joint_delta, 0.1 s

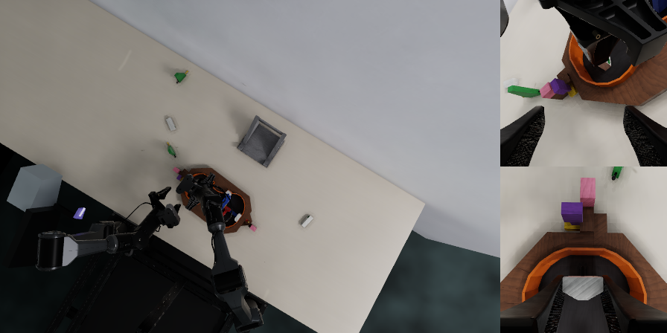R joints 46 129 -96 26 43 -55, 310 122 53, 5 47 -88, 99 -10 0, 35. L joints -62 79 -20 77 39 -79, 227 171 91, 72 1 -70, -52 -67 -54, 79. Camera 399 -84 1314, 7 5 -100, 50 -86 -1

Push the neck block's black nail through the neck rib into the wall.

R500503499508489496465 L500510508510493498501
